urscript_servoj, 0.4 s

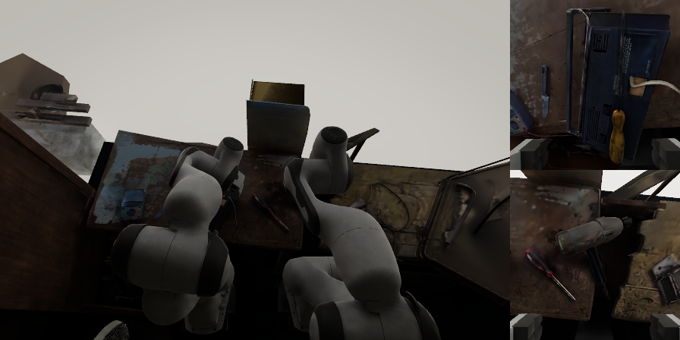R joints -1 -39 0 -160 0 121 45, 326 -206 313, 0 -1 -100, -2 -100 1, 78. L joints 9 -15 -22 -157 15 127 43, 335 170 203, -18 35 -92, -37 -89 -26, 76. Camera -110 12 1247, 45 -1 -89, -1 -100 0
servoj([-0.0138, -0.6795, 0.0014, -2.7881, -0.0026, 2.1089, 0.7852]) # right
rq_move(0) # right
servoj([0.1533, -0.2665, -0.3820, -2.7357, 0.2599, 2.2119, 0.7523]) # left
rq_move(7) # left

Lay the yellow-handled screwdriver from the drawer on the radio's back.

servoj([0.1274, -0.3025, -0.3604, -2.7560, 0.2326, 2.1997, 0.7771]) # left
rq_move(1) # left
